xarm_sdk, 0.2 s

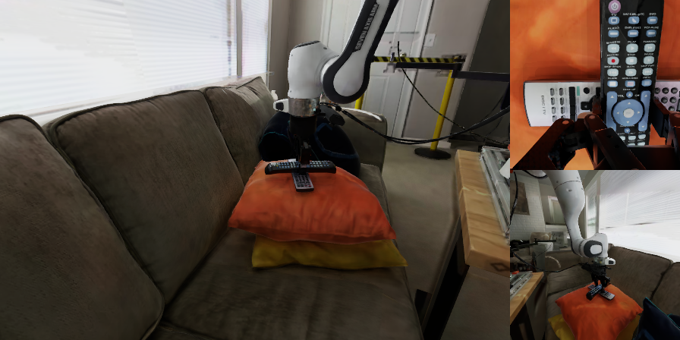R 530 61 226, -1 -8 -100, -57 82 -6, 49. Camera 224 797 549, 50 -77 -39, -84 -55 2
arm.set_servo_cartesian([530.2, 60.8, 225.8, -176.3, -3.2, -145.2])
arm.set_gripper_position(477)

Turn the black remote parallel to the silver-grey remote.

arm.set_servo_cartesian([530.5, 60.4, 228.0, -176.2, -3.1, -145.3])
arm.set_gripper_position(87)
